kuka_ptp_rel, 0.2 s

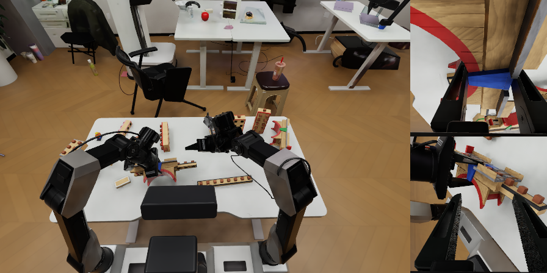R joints 30 107 -85 23 37 25, 324 -28 218, 22 81 -54, 45 -57 -68, 51. L joints -31 111 -84 46 -7 -127, 306 115 109, 19 -20 -96, 98 10 17, 38. Camera -86 -54 804, 62 -4 -78, -4 -100 1

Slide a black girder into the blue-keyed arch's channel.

R: GRIP(51.1)
L: PTP_REL {A1 -0.68, A2 1.84, A3 -0.49, A4 -0.18, A5 0.73, A6 -1.85}
L: GRIP(0.0)
